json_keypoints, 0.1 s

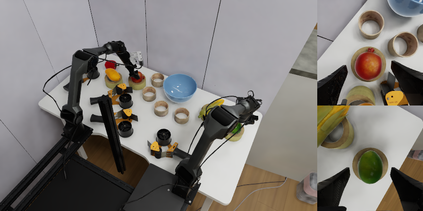R 409 -406 106, 24 11 -97, 39 -92 -1, 92. L 479 242 109, 27 -31 -91, -75 -67 1, 98. Camera -435 -399 1144, 56 30 -77, 48 -88 1
{"right": {"points": [380.8, -418.5, 221.9, 387.3, -354.3, 106.4, 431.3, -456.8, 105.8]}, "left": {"points": [447.0, 278.6, 218.4, 434.9, 202.1, 109.4, 523.0, 280.9, 108.4]}}

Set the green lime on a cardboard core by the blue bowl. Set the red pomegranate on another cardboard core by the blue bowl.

{"right": {"points": [380.9, -417.1, 203.4, 389.3, -353.7, 87.8, 432.9, -455.2, 88.2]}, "left": {"points": [447.1, 279.3, 196.8, 435.2, 202.6, 87.5, 523.8, 282.8, 86.9]}}
